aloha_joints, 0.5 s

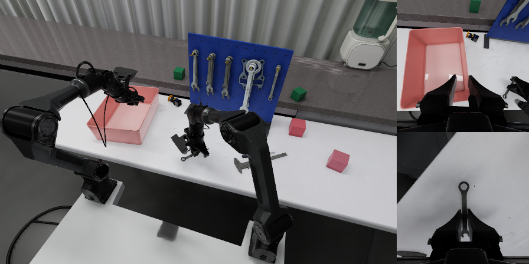R joints 49 125 -86 2 53 -90, 272 28 14, 0 8 -100, 63 78 7, 11. L joints 0 68 -49 -1 41 -3, 300 298 202, 57 0 -82, 1 -100 0, 26. Camera -303 -180 765, 66 22 -72, 32 -95 0
[-0.006, 1.193, -0.862, -0.024, 0.713, -0.056, 0.26, 0.857, 2.173, -1.505, 0.039, 0.927, -1.579, 0.11]

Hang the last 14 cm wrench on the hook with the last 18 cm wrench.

[-0.006, 1.193, -0.862, -0.024, 0.713, -0.056, 0.26, 0.761, 1.888, -1.244, 0.449, 0.493, -1.514, 0.00]
